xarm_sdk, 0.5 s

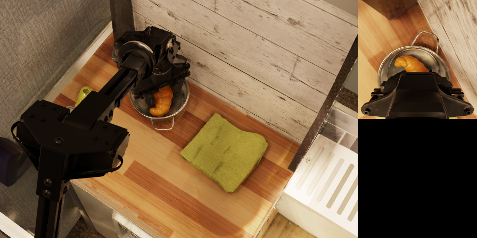R 386 87 22, 2 0 -100, 87 -50 2, 33. Camera 39 -180 863, 35 23 -91, 56 -83 0
arm.set_servo_cartesian([386.1, 87.3, 22.1, 179.1, -0.8, 60.3])
arm.set_gripper_position(573)

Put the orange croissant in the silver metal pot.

arm.set_servo_cartesian([385.5, 86.0, 21.3, 179.5, -1.1, 59.9])
arm.set_gripper_position(684)
